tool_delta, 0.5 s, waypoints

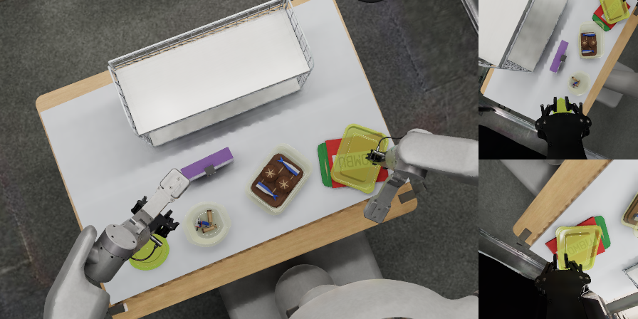R 338 1333 96, -1 100 0, -94 -1 35, 19. L -159 1186 -15, 21 94 27, 78 0 -62, 21. Camera 1378, 0 100 8, 100 0 0

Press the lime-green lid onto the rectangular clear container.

R502499520501501501481 L500500500500500500499
